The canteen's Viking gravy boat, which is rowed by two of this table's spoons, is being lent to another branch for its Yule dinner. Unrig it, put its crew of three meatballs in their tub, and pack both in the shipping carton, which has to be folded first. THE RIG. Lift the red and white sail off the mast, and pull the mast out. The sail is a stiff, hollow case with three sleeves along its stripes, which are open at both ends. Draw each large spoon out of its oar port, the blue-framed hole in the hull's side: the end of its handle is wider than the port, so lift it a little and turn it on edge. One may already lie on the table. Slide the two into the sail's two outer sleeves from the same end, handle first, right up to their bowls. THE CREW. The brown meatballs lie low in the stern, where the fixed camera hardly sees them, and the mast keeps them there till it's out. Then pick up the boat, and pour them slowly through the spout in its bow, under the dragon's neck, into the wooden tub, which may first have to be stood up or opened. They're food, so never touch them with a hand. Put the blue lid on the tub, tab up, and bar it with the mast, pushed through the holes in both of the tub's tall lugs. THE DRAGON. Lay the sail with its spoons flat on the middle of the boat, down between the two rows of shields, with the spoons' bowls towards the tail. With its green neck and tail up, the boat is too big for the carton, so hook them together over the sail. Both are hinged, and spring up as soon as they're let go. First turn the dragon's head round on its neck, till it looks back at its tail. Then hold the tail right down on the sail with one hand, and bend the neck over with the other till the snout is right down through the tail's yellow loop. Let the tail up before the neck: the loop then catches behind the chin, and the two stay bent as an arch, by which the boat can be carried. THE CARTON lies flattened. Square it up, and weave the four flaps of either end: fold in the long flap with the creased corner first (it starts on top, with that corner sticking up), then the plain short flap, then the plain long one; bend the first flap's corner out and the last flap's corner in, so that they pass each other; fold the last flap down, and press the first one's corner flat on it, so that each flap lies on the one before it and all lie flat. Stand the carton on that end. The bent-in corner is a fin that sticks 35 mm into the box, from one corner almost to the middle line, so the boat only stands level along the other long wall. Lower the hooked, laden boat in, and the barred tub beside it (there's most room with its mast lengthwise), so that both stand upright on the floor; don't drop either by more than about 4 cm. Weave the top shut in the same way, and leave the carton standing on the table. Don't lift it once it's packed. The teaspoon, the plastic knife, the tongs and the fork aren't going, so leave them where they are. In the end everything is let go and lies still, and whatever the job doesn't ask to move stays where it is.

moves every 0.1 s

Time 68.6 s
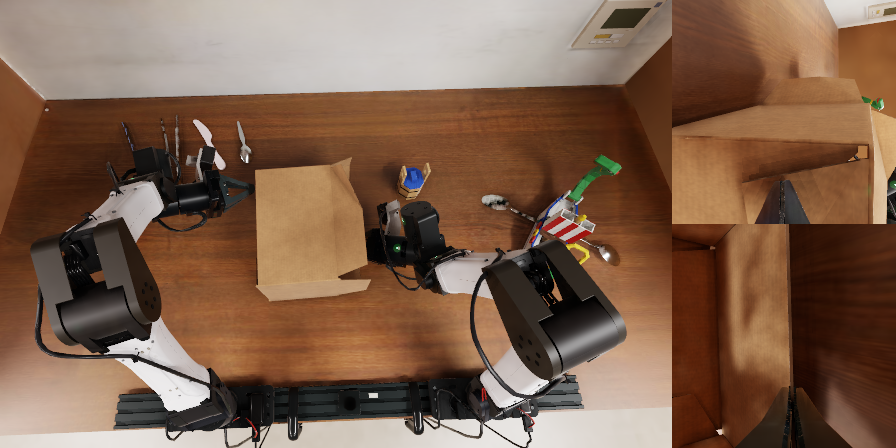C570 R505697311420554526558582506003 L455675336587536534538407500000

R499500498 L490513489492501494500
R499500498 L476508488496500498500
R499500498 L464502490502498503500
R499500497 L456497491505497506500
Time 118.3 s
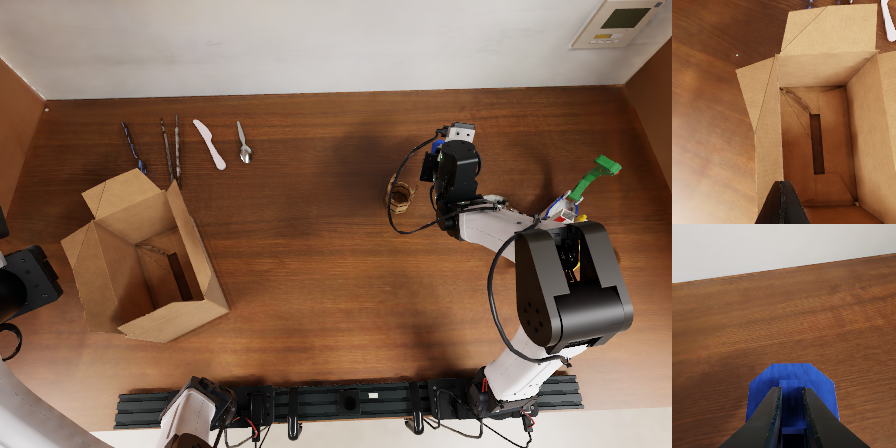C570 R561680363512549586599499487012 L397623280477582553591499541000

R506538520497487502500
R501524516498489502500
R497518514500491502500
R496515513501493503500
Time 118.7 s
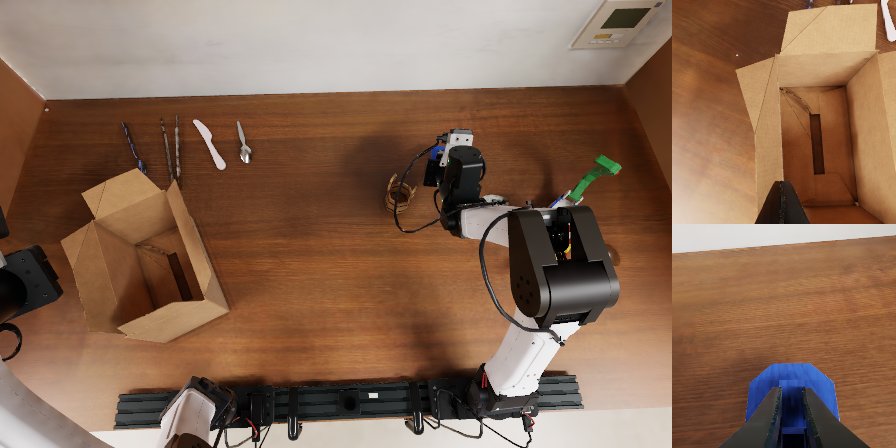C570 R562688365506551586600499494012 L397623280477582553591499541000

R498519511500495502500
R501518509499496502500
R501515509500497502500
R500513509500497503500
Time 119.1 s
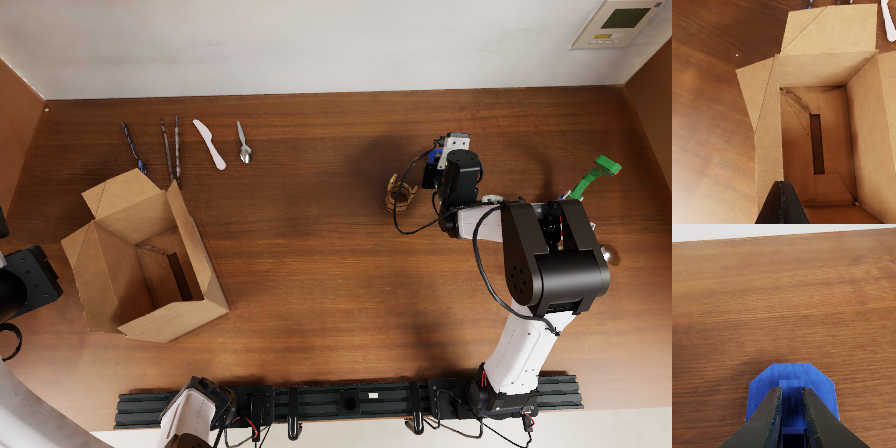C570 R562692366505551586600498495012 L397623280477582553591499541000

R500514508500497503500
R500514508500497503500
R500514508500497502500
R501515507499497502500
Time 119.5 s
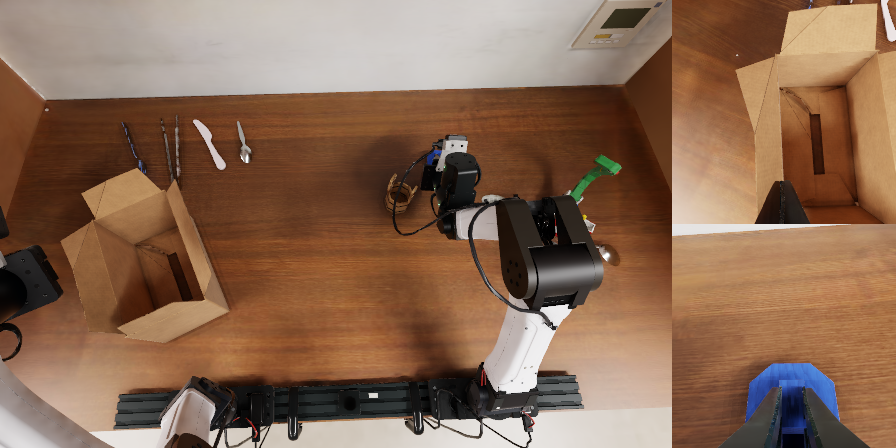C570 R562695366504551586600499496012 L397623280477582553591499541000

R501512507499498502500
R501508507499498503500
R501505507500498503500
R501505507500498503500
R501505508500498502500
R501505508500497502500
R501505508500498502500
R501505507500498503500
R500505507500498503500
R500505507500498503500
R501505507500498503500
R501505508500498503500
R500505507500498503500
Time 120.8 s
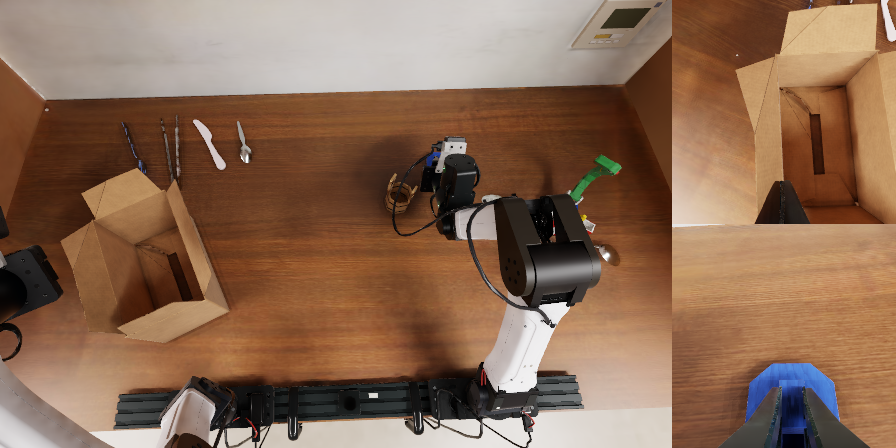C570 R562696366504551586600498496012 L397623280477582553591499541000

R500505507500498503530
R501505508500498502530
R501505507500498502516
R501505507500498503500
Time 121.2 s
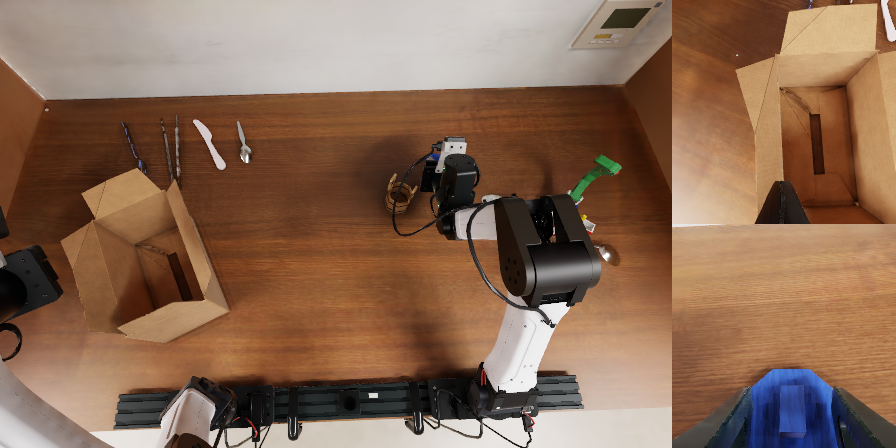C570 R562696366504551586600498496040 L397623280477582553591499541000

R500505508500498503500
R500505507500498503500
R501505507500498502500
R501505507500498502500
R501505507500498503500
R500505507500498503500
R500505507500498503500
R501505507500498502500
R501505507500498503500
R501505507500498503500
R500505507500498503500
R501505507500498503500
R501505507500498502500
R500505507500498503500
R501505507500498503500
R500494500493498503500
R500483493486498503500
R501462488485499504500
R501449488487500506500
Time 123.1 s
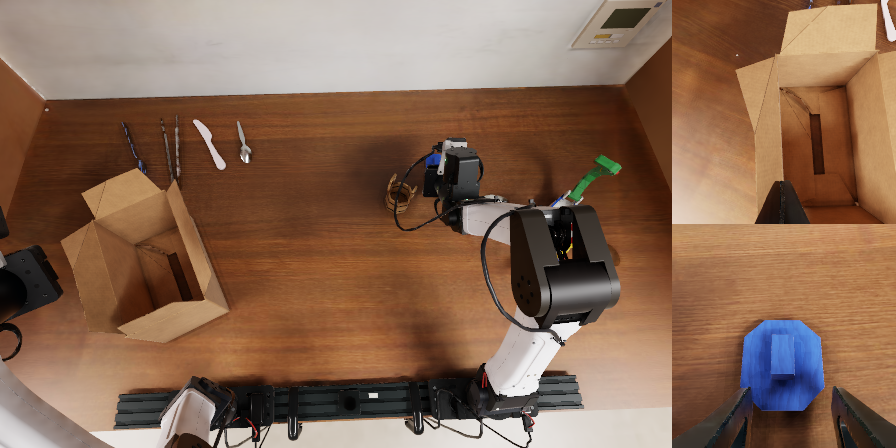C570 R562696358505570571600496497040 L397623280477582553591499541000

R500453501496500507500
R499464512504500507500
R499484511503500506500
R500495506500500505500
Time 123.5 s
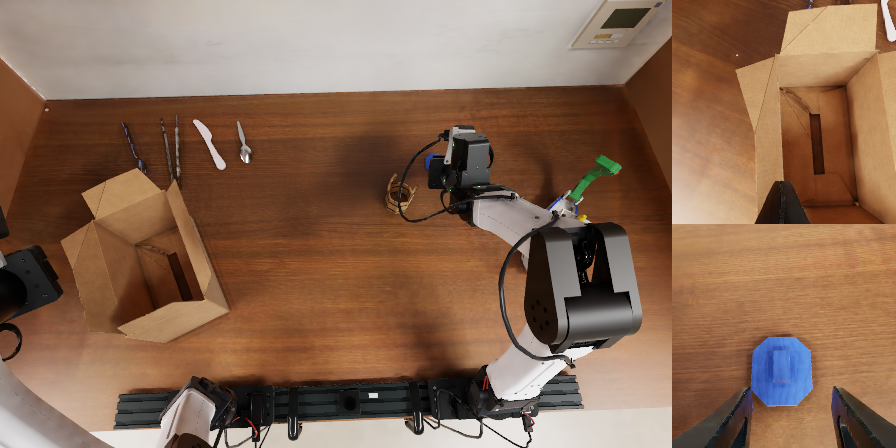C570 R562687358505571571600497496040 L397623280477582553591499541000

R500494506501500505500
R500493507501500505500
R500493507501500505500
R499493508501500505500
R500493508502500505500
R500493508502500505500
R499493508502499505500
R500493508502499505500
R500493508502499505500
R505476496496503506540
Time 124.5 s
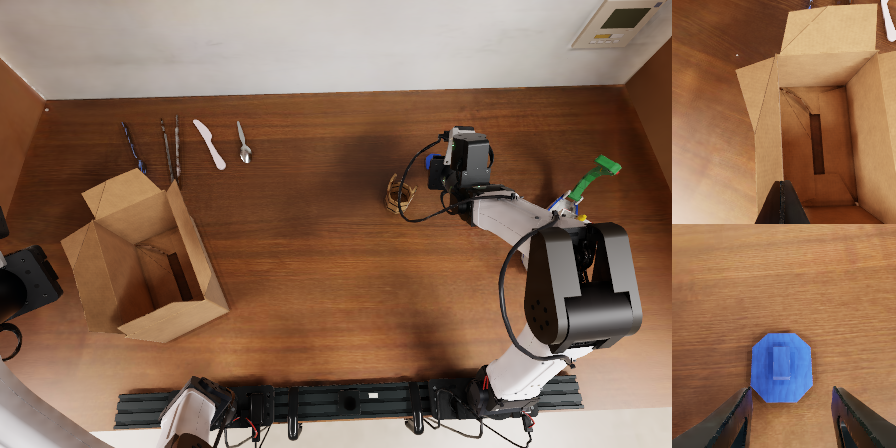C570 R562688357505573568600497496051 L397623280477582553591499541000

R510459484491506507540
R514437481492510508529
R516422487497512509511
R517426484496514508505
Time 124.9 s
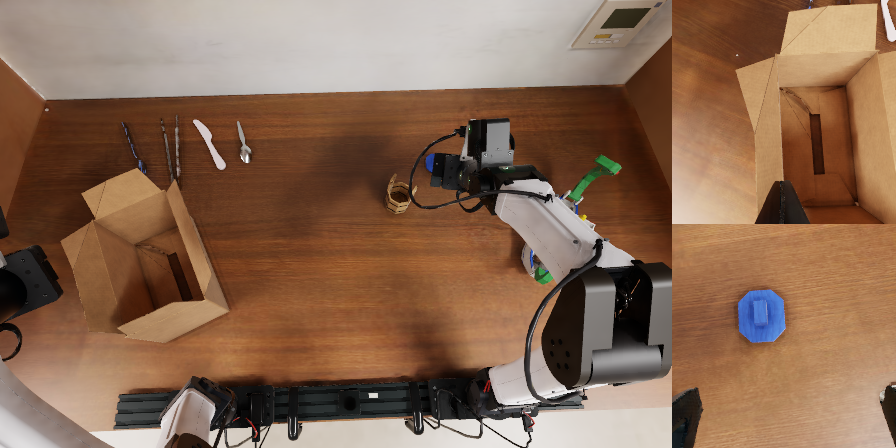C570 R566673345507584553599499488090 L397623280477582553591499541000

R519434480494515508500
R519437479493515507500
R520436479493516507500
R524438478494516507500
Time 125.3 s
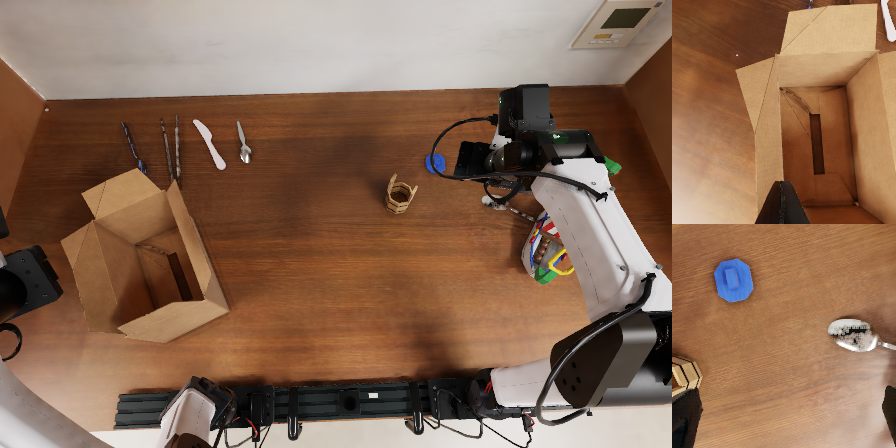C570 R572656333511592537597499475090 L397623280477582553591499541000

R528442477495516506500
R534460481499514505500
R537477486502512505500
R537490485501509505500
